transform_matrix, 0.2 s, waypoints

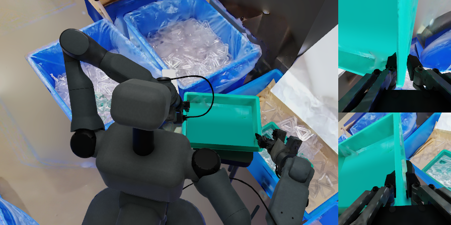R 285 -415 535, 72 38 -59, 17 -91 -38, 17. L 331 -86 539, 39 -25 -89, -13 94 -32, 16. Camera -434 -190 1720, 53 13 -84, 23 -97 0
right matrix: 0.678 0.165 0.717 0.285 -0.179 -0.908 0.379 -0.415 0.713 -0.385 -0.586 0.535; gripper: 0.017
left matrix: -0.912 -0.132 0.390 0.331 -0.241 0.939 -0.245 -0.086 -0.334 -0.317 -0.888 0.539; gripper: 0.016

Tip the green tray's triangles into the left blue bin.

right matrix: 0.683 0.157 0.713 0.261 -0.179 -0.911 0.371 -0.437 0.708 -0.382 -0.594 0.530; gripper: 0.000
left matrix: -0.916 -0.127 0.381 0.318 -0.234 0.940 -0.249 -0.106 -0.326 -0.317 -0.891 0.523; gripper: 0.000
